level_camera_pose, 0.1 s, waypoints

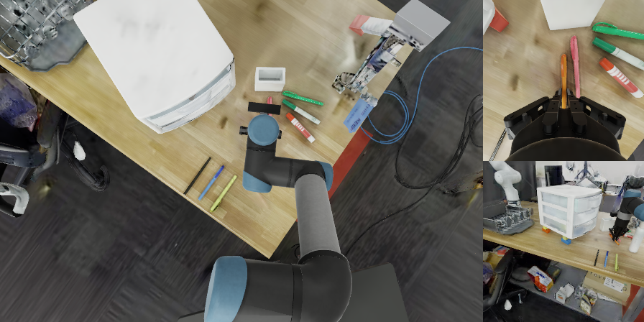R 59 1193 183, 1 99 12, 99 0 -11, 10. Camera 1217, 0 100 8, 100 0 0
R515798296501599512599500489010

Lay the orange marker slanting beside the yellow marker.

R515798296501599512599500489000
